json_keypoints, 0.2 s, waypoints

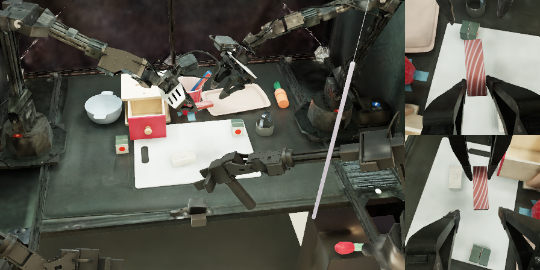R -23 -97 187, -20 68 -70, 96 29 0, 49. L -38 -22 151, 19 -66 -73, -97 -26 -1, 23. Camera -1133 91 938, 77 -10 -63, -13 -99 0
{"right": {"points": [1.5, -179.1, 271.8, -55.8, -107.2, 187.4, 9.9, -87.6, 187.3]}, "left": {"points": [-60.1, 57.3, 238.4, -58.7, -27.8, 151.1, -16.8, -16.6, 151.6]}}

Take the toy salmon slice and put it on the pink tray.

{"right": {"points": [1.9, -177.6, 259.3, -53.7, -102.0, 177.2, 11.6, -84.8, 176.6]}, "left": {"points": [-60.1, 57.3, 238.7, -52.3, -26.1, 151.4, -23.2, -18.2, 151.8]}}
